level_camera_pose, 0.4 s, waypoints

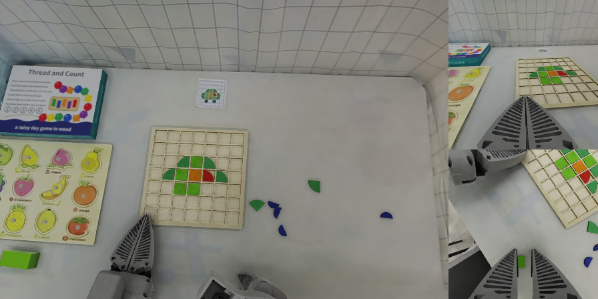R 13 647 -112, -15 98 9, 57 1 82, 27. L -176 664 12, 12 50 86, 99 0 -14, 0. Camera 683, -2 97 24, 100 2 0
R503662222485598509557501582027 L456666253512550586599500486000

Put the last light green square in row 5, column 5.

R506663217486598510562501579029
